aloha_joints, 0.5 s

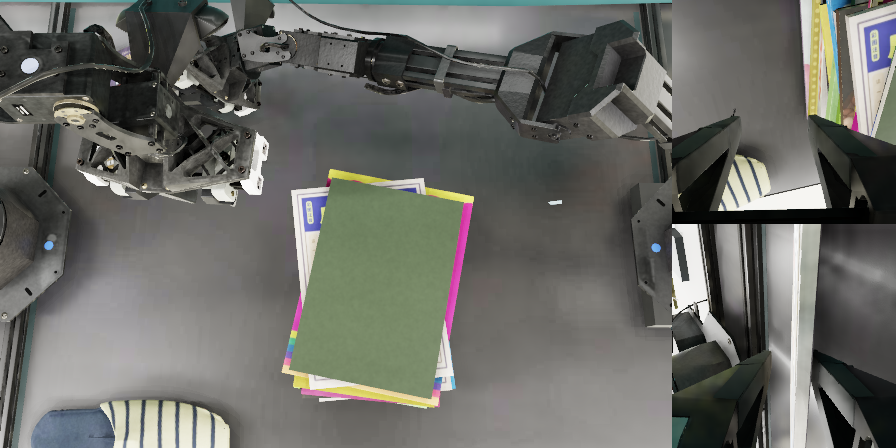R joints -21 55 -35 57 21 24, 198 238 80, 0 87 -50, 0 -50 -87, 20. L joints 2 -12 14 -2 78 -81, 6 133 255, -2 -17 -98, -10 -98 17, 36. Camera -169 0 809, 25 2 -97, 2 -100 -2
[0.042, -0.206, 0.244, -0.034, 1.363, -1.422, 0.60, -0.371, 0.954, -0.608, 0.997, 0.370, 0.419, 0.33]

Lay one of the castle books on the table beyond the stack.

[0.042, -0.206, 0.244, -0.034, 1.363, -1.422, 0.59, -0.371, 0.998, -0.585, 1.032, 0.352, 0.372, 0.92]
